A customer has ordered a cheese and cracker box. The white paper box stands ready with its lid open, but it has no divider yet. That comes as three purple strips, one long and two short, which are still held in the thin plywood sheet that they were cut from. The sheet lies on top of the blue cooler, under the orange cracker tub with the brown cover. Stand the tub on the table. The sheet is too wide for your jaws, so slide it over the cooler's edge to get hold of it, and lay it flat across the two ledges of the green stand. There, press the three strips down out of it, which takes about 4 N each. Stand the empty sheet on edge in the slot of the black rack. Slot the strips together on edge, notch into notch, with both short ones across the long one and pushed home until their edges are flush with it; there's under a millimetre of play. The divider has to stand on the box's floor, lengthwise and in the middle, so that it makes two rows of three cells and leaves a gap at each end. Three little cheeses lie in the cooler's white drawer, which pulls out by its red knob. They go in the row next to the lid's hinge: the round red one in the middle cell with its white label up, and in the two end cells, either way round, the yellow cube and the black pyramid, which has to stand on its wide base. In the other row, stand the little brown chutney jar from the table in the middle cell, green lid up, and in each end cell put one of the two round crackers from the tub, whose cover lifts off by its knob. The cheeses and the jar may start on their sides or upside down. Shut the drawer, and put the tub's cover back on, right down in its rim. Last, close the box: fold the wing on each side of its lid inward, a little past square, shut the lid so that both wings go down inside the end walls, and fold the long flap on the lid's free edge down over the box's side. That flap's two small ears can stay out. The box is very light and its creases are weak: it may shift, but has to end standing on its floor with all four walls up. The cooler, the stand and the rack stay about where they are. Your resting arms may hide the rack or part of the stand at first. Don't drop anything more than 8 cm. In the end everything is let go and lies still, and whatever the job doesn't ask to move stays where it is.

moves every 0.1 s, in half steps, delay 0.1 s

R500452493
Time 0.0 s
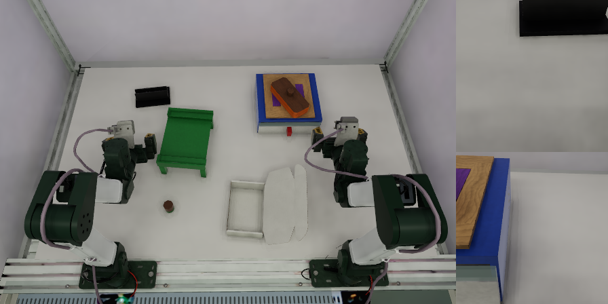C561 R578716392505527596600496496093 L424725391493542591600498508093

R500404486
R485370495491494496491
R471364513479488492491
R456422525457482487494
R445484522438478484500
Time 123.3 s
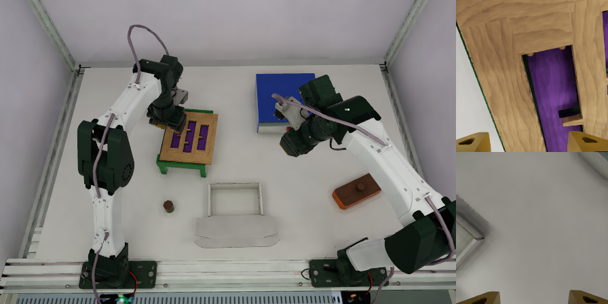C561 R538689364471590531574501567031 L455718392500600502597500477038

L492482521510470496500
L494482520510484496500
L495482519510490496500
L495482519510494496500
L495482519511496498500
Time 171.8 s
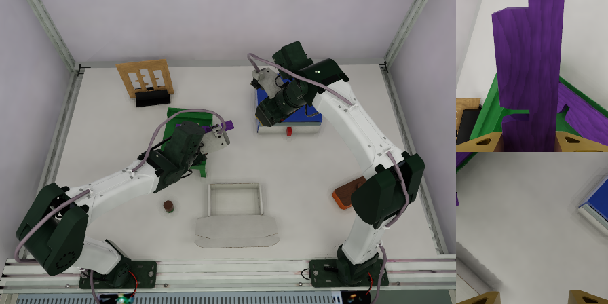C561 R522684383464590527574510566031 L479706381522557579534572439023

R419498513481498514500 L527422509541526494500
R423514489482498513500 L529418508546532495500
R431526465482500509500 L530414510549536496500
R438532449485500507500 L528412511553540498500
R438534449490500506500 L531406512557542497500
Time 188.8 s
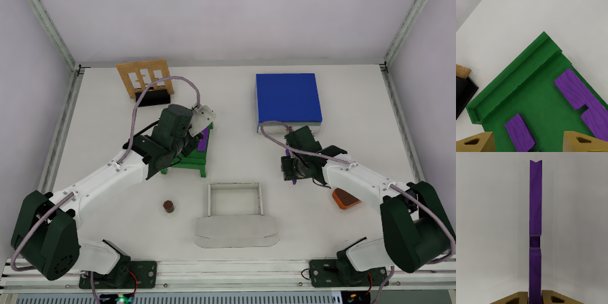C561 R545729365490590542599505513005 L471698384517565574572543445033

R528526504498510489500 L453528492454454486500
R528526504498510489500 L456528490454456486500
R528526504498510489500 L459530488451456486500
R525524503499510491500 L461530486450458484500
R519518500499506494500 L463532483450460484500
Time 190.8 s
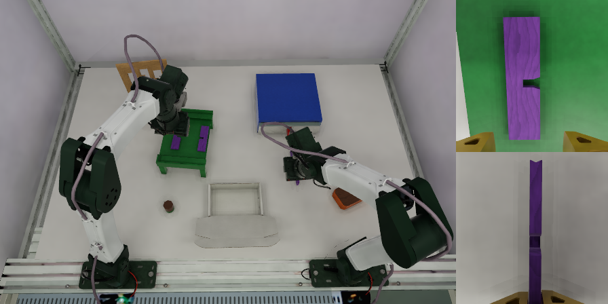C561 R548732366495591542600501509004 L460713386502598519599500488033

L487518475476500503500
L487514475479500504500
L488512477480500503500
L488512477480500503500
L488512477480500503500
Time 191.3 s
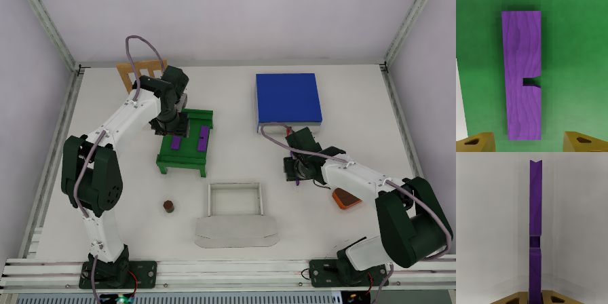C561 R548732366495591542600501509004 L460714386502598518599500488033

L488512477480500503500
L488512477480500503500
L488514477480500503500
L488512477482500502500
L488510477485500502500
L488508477485500502500
L488508477485500502500
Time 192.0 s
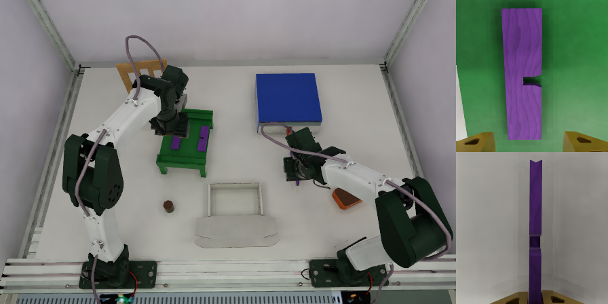C561 R548732366495591542600501509004 L459715386502599515599499488033

L488508477485500502500
L489508479485500502500
L489508479486500504500
L489508479486500504500
L489508479486500504500
L489508479486500504500
L489508479486500504500
L490508480488500503500
L493506485489502502500
L494504490494502501500
L499502494
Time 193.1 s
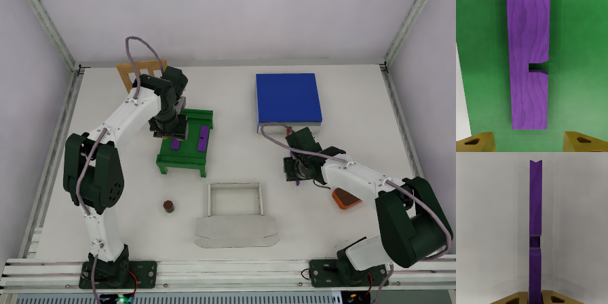C561 R548732366495591542600501509004 L458716383501599511599500489033

L499502494
L497502495
R501506497 L497502495
R501514497 L499502494
R500518496 L500502496
R499518498 L498502497
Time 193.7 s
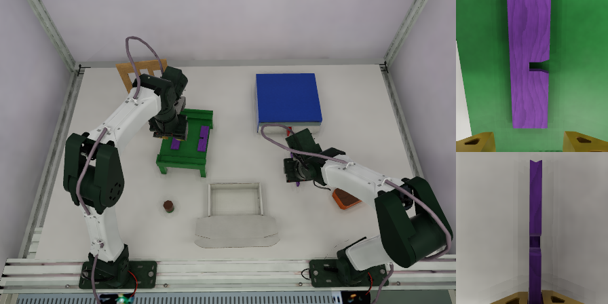C561 R549734365496591541600501509004 L458716383501599511599500489033

R498510501 L499502494
R496508505 L499502494
R496510505 L500502496
R497514502 L499502494
R497516502 L499502494
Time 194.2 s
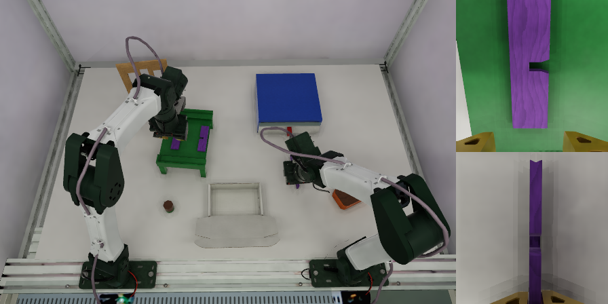C561 R549737365496591541600501509004 L458716383501599511599500489033

R497508502 L497502495
R496502505 L497502495
R495498503 L500502496
L499502494
L499502494
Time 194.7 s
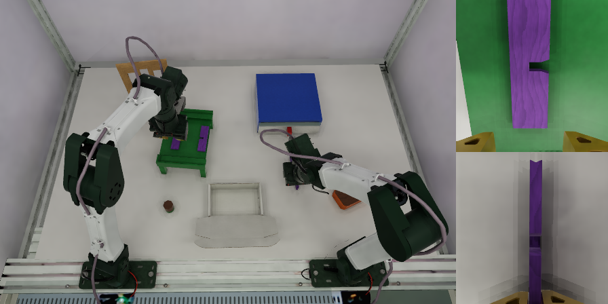C561 R549738365496591542600501509004 L458716383501599511599500489033

L500502496
L497502495
L497502495
L500502496
L499502494
L497502495
L497502495
L500502496
L499502494
L499502494
L500502496
L497502495
L497502495
L499502494
L499502494
L499502494
L500502496
L500502496
L498502497
L498500497
R500500500499500498527 L498500497
R500500500499500498527
R500500500499500498517
hold
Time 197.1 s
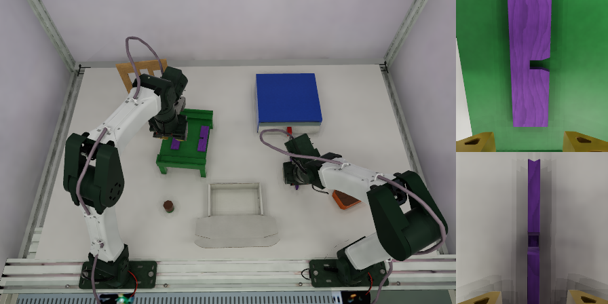C561 R549739365496591541600500508030 L458716383501599510599501489033

hold
hold
hold
hold
hold
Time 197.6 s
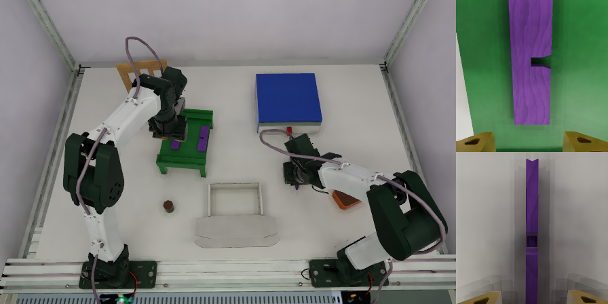C561 R549739365497591541600500508030 L458716383501600509599500488033

hold
hold
hold
hold
hold
hold
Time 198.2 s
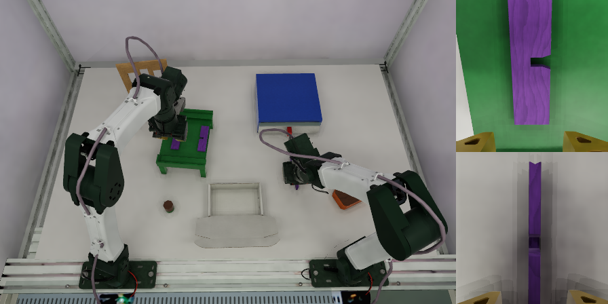C561 R549738365497591541600500508030 L458716383501600509599500488033

hold
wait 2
R500490500 L502512499496498500500
R500482500 L502526499490498499500
R500474500 L501536497485498502500
R500470500 L500540496482498502500
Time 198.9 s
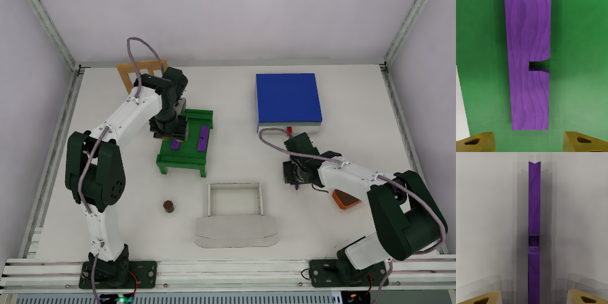C561 R549737365497591540600500508030 L458719383500600506599500488033

R502458499 L500530496488500500500
R502448499 L500520496493500500500
R502442499 L500512496
R501456497 L500510496
R503466493 L500512496
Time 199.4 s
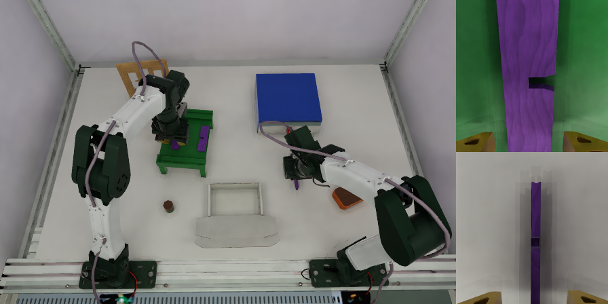C561 R548730366497591541600500508030 L458722383500600501599500489033

R505472492 L500514496
R504468495 L500516496
R502464499 L500518496
R502464499507500503500 L500518496
R501466497 L500520496
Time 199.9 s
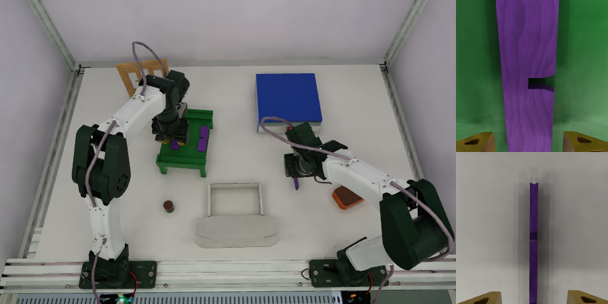C561 R549727366497592540600499508030 L458723383500600501599500489033

R501468497 L500522496
R500472500 L500520496
R501478502 L499520494
R502482499 L500520496
R502484499 L499520494
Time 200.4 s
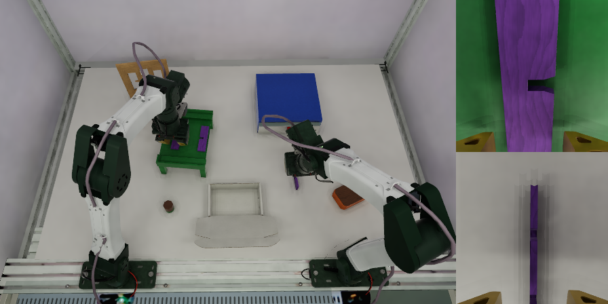C561 R549725365497592540600499508030 L458723383500600501599500489033

R501484502 L500518496
R501482502 L500518496
R501484502 L500518496
R501482502 L500518496
R501482502 L500518496
R501482502 L500514496
R501482502 L499508498
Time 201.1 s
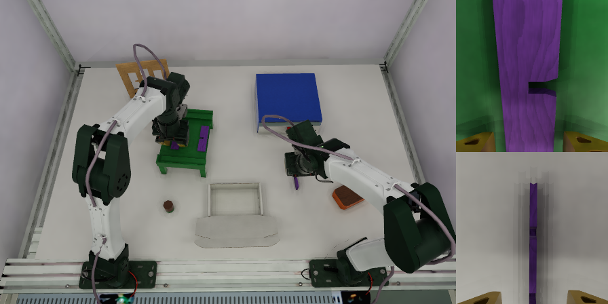C561 R549725365497592539600499508030 L458725382500600500599500489033

R501482502
R501486502
R501492502
hold
hold
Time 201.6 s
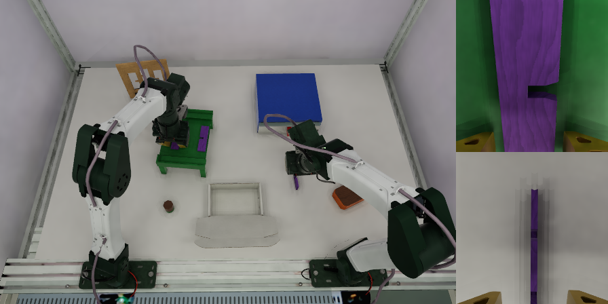C561 R549723365496591542600501508030 L458725383500600500599500488033

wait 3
L500500500502500499495
L500500500502500499495
L500500500500500500490
L501500497500500500490
L502500496500500500490
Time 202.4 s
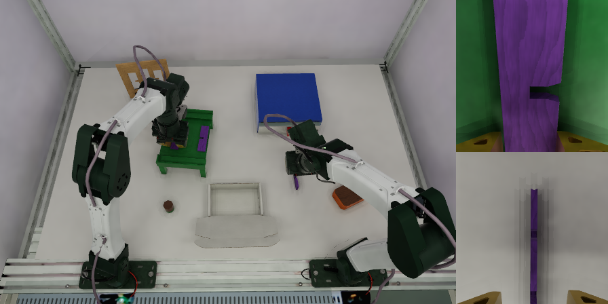C561 R549723365496591542600500508030 L458725383500600500599500489024

L503500498500500500490
L502500496500500500495
L502500496500500500495
L503500498500500500495
L503500498500500500505
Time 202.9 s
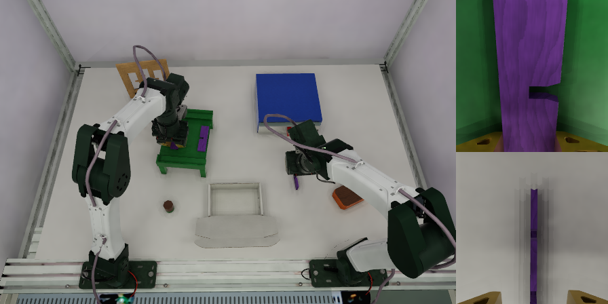C561 R549723365496591542600500508030 L458725383500600500599500489023

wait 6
L501476497503500501500
L499452498506500499500
L502422499521502499500
L503394501535506499500
L503394501537506498500
L508406502542514502500
L509432506541522510500
L512450509546530516500
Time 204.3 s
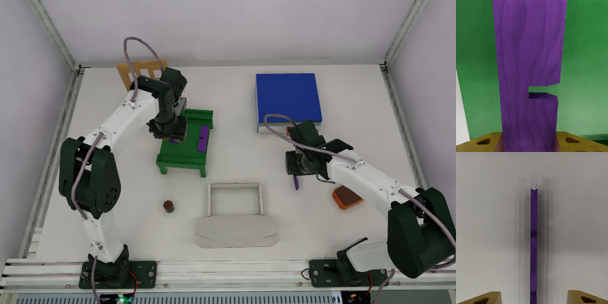C561 R549723365496591542600500508030 L460713381503599515599500483023

L517448516549534519500
L519444523554538518500
L519440531557538516500
L519442531557538516500
L521440530557538516500
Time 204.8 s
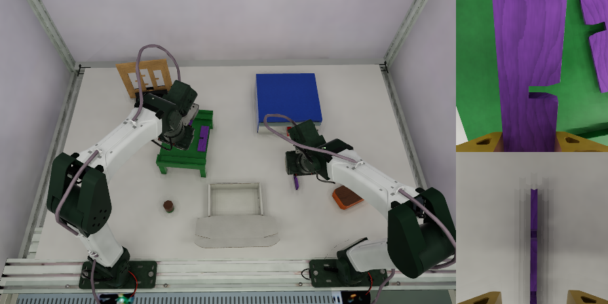C561 R549723365496591542600500508030 L464712379500594534591514461023

L524436532557538516500
L526434534559538515500
L526432534559538515500
L526430534559538515500
R482480509497490502500 L526428534557534512500
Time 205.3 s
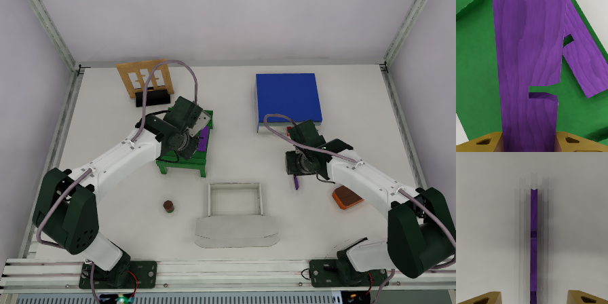C561 R549723365496591542600500508030 L468710378503584553576533444023

R462458519496478505500 L526428534553530510500
R447440528495470508500 L524428532551526506500
R456464513493474507500 L519432531543518504500
R453474501486470508500 L519432526542518502500
R448476497481466507500 L519430526542518502500
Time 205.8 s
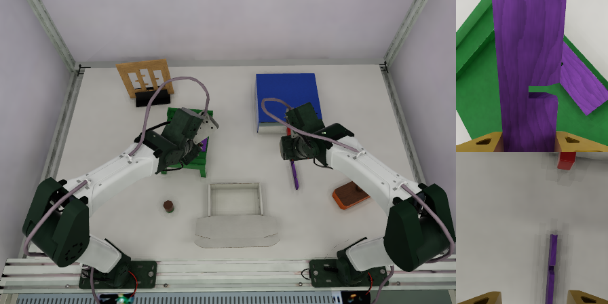C561 R543712372490589545599502517030 L472708380509575565562547437023

R436460507483460511500 L521432522544522503500
R447470502486468508500 L518432522539516502500
R448472497485466509500 L518430522540516501500
R445474494482464509500 L521426522542518500500
R432462504483458511500 L522428520545520500500
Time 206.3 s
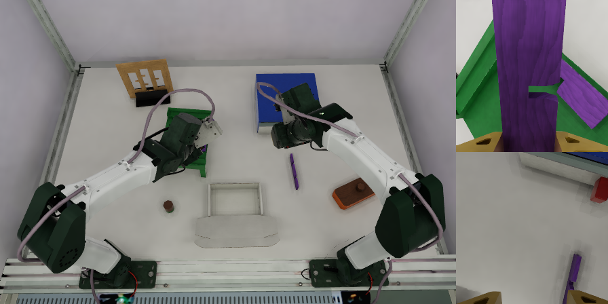C561 R535702377480590540594506533030 L474707380515568572551557435023

R446474496485466509500 L519428519539514499500
R446474493485466509500 L523426519539516499500
R443474491482462509500 L526424519541518498500
R430460501483458511500 L527424516544522499500
R443474495485466509500 L521428515538518497500
